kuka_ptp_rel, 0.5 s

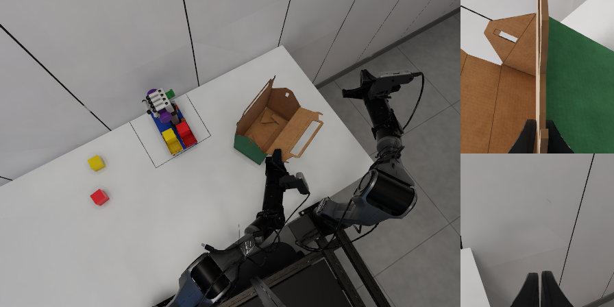R joints -58 85 -45 -60 -35 40, 310 -608 279, 86 -46 -23, -44 -89 11, 0. L joints -78 132 -90 -63 -43 113, 245 -263 170, 73 -64 -21, -43 -19 -88, 2. Camera 79 19 1038, 27 -16 -95, -51 -86 0

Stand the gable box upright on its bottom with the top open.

L: PTP_REL {A1 -0.10, A2 0.20, A3 -0.07, A4 -0.13, A5 -0.40, A6 -0.18}
L: GRIP(24.3)
